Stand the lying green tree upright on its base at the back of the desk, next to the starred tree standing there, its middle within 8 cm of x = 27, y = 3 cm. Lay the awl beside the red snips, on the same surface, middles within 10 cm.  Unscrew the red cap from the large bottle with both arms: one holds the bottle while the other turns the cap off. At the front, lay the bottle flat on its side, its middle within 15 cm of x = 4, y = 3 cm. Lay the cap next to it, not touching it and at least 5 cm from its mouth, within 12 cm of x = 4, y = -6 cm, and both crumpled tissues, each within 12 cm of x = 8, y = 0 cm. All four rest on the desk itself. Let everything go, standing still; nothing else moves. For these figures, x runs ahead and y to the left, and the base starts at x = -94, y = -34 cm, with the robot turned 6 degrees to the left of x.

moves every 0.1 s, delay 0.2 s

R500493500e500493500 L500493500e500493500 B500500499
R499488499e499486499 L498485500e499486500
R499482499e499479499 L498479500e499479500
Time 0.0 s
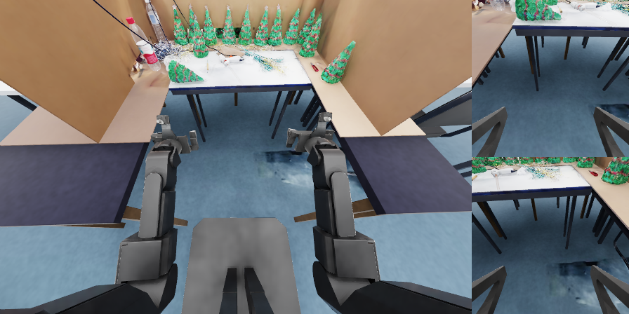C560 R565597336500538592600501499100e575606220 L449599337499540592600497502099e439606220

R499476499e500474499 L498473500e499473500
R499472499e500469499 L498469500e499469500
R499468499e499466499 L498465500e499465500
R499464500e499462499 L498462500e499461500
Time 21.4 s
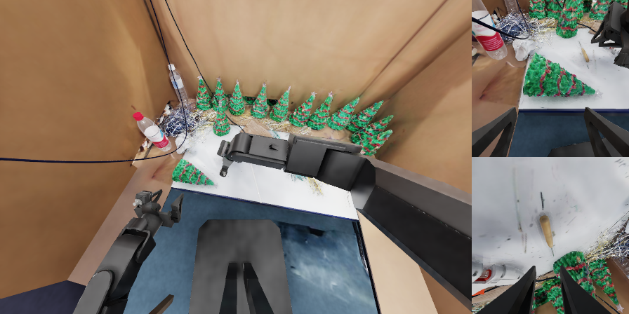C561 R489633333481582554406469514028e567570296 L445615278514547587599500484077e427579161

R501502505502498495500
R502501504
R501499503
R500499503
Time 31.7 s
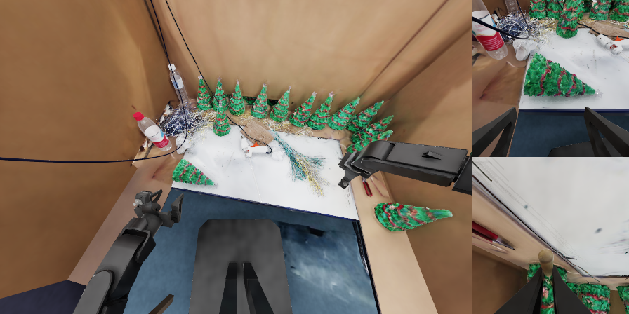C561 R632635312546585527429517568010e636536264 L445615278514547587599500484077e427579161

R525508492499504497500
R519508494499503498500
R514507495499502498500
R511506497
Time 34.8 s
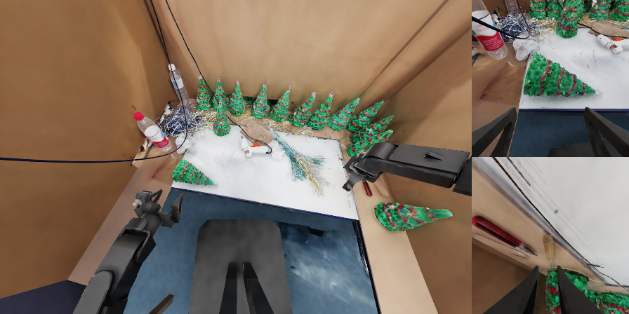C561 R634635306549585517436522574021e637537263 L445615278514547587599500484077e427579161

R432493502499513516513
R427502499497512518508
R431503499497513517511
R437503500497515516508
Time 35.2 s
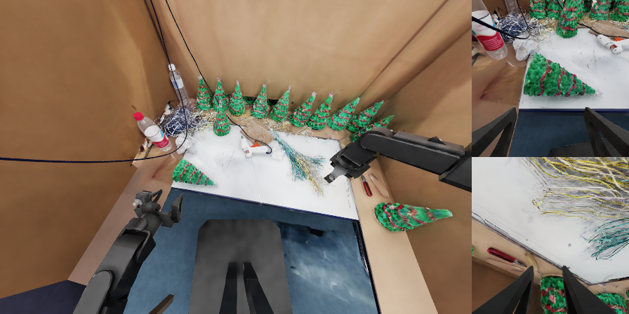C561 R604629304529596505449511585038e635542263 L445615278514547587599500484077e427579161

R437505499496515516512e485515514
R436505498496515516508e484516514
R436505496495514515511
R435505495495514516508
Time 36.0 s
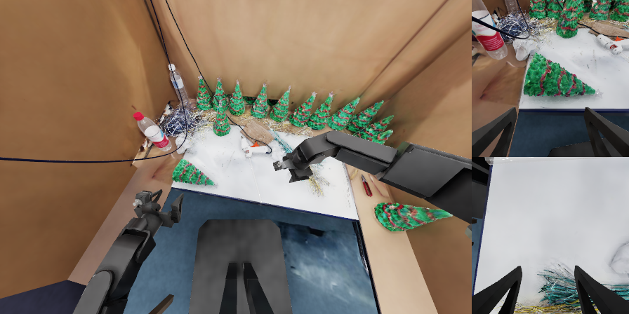C561 R553633301485598491483506598063e622560271 L445615278514547587599500484077e427579161

R431502495495514518510
R431501495495514518506e469539490
R431502495495515517505e466540487
R431503495495516517500
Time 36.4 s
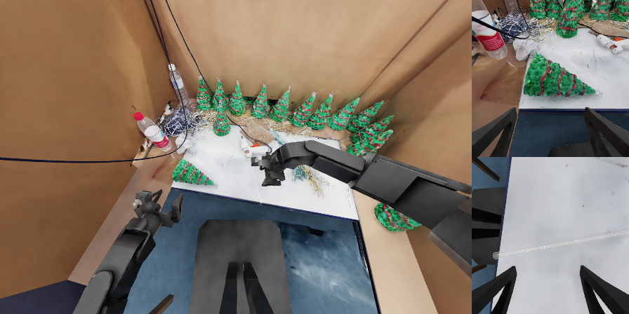C561 R522634299457590491503512599077e610574270 L445615278514547587599500484077e427579161

R434503496495514516500
R435503498495514517500
R441504499496514515500
R448505497495513512500
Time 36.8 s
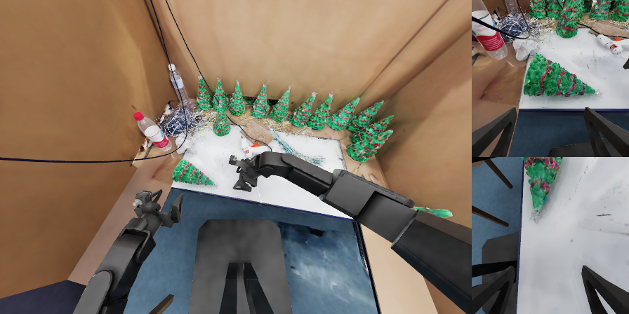C561 R493635297434575497520522596079e595588265 L445615278514547587599500484077e427579161

R465504499496509508500
R479503501498505505500
R495503505500503502500e492505493
R501503505e497503494
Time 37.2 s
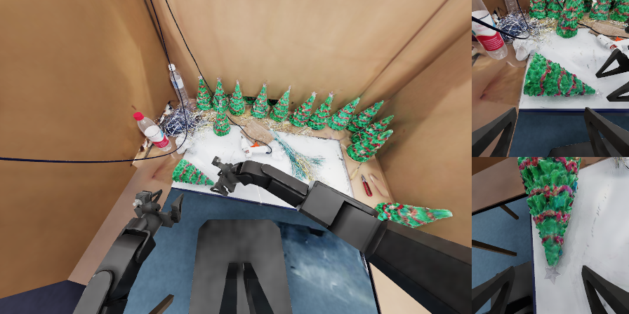C561 R476635295424565502527530591079e584596261 L445615278514547587599500484077e427579161

R502502503
R502501503
R502500503
R502500503
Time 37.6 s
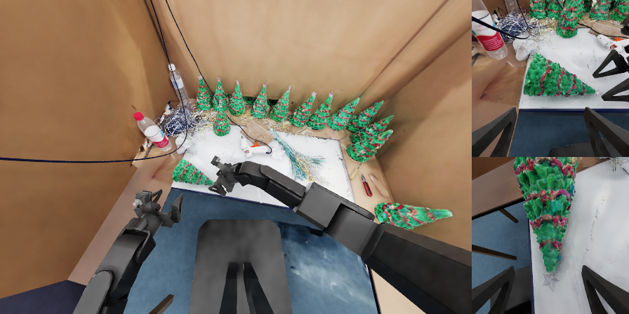C561 R476636296423564503529530591079e582597259 L445615278514547587599500484077e427579161

R502500503
R501501502
hold
hold
hold
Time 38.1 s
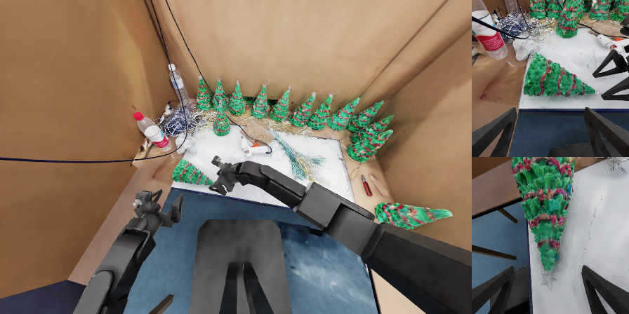C561 R477637296424565503529530591079e582597259 L445615278514547587599500484077e427579161

hold
R495499501
R491500502
R482500504500499500500
R476501505
R475501508
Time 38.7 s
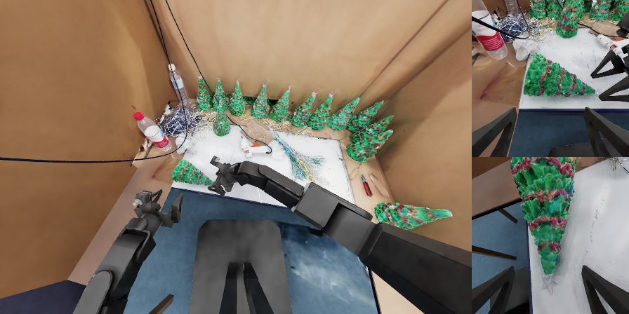C561 R474637296424565503529531591079e579598260 L445615278514547587599500484077e427579161

R478503504500498500500
R486504502
R490504503
R490503502
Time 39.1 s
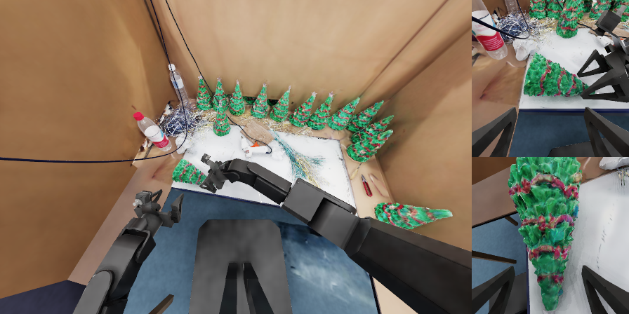C561 R466638299424564502528530591079e572598263 L445615278514547587599500484077e427579161

R489502501
R490501502
R492501502
R493501502
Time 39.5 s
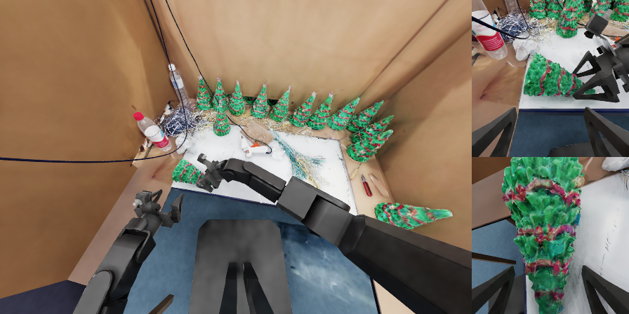C561 R462639300424564502528531591079e568598265 L445615278514547587599500484077e427579161

R492500501
R493500501
R495499500501499500492
R498500500501499499492
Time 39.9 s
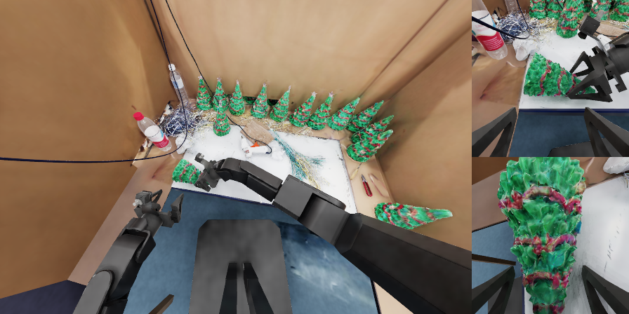C561 R460639300424564502528531591079e566597266 L445615278514547587599500484077e427579161

R499500500500500499485
R499499500500500500485
R499499499500499500485
R500499500500499500485
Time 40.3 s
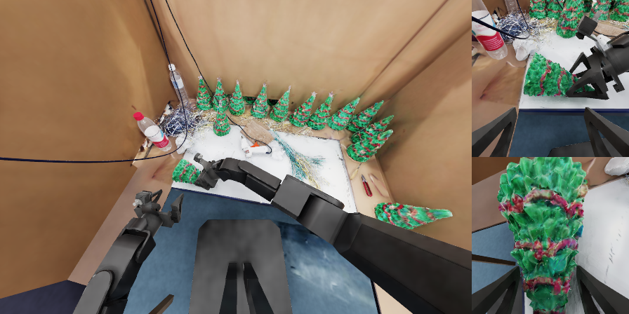C561 R459639300424565502528530591064e565597266 L445615278514547587599500484077e427579161

R500500500500500500492
R500500500500500500492
R500499499500500500492
hold
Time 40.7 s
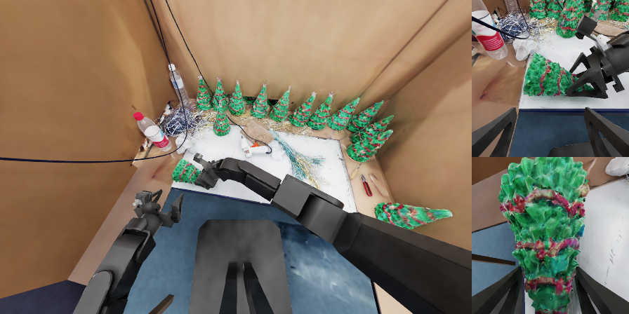C561 R459639300424565502528530591061e565597267 L445615278514547587599500484077e427579161

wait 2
R501496501502498498490
R503493503504495497490
R505486508508492494490
R507479513512490493490
R508475518514489493490
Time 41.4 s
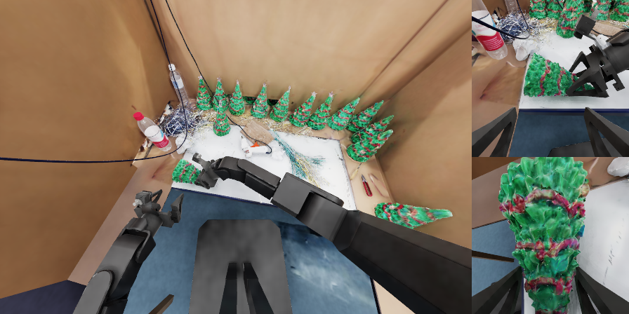C561 R459639301427568500525527593061e565596269 L445615278514547587599500484077e427579161

R509476519514489492490
R509481518513489491490
R508483516513488491490
R509486517513489490490
